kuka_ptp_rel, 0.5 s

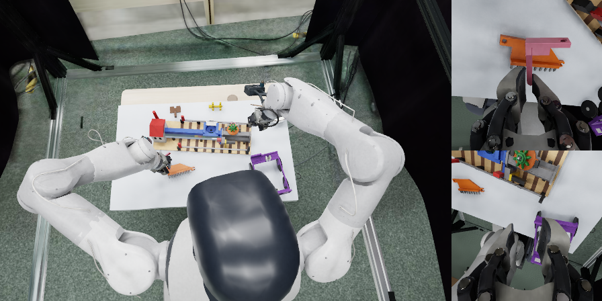R joints 49 -73 -65 -91 78 8 50, 457 -117 242, 8 31 -95, 19 -94 -29, 32. L joints -24 -43 61 -110 -84 27 -11, 362 236 73, 10 -23 -97, 51 -83 25, 6. Camera 9 16 1235, 33 -2 -94, -5 -100 0

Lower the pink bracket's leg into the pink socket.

R: PTP_REL {A1 -9.78, A2 -10.89, A3 5.20, A4 19.31, A5 2.45, A6 -1.37, A7 17.54}
R: GRIP(32.4)
L: PTP_REL {A1 0.63, A2 1.46, A3 -2.02, A4 -0.79, A5 10.30, A6 -7.83, A7 -3.94}
L: GRIP(0.0)
